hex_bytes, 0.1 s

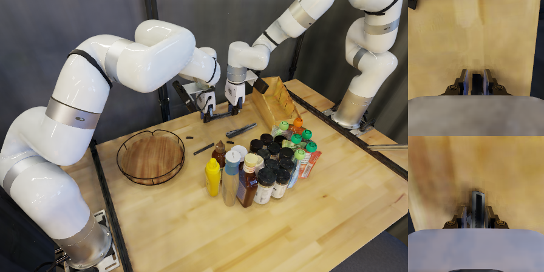R 130 673 857, 0 100 0, 38 0 -92, 25. L 5 669 801, 0 100 0, -40 0 92, 21. Camera 690, 0 70 72, 100 0 0

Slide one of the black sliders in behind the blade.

800800800800800800FFF8017F97FC800800800AEF
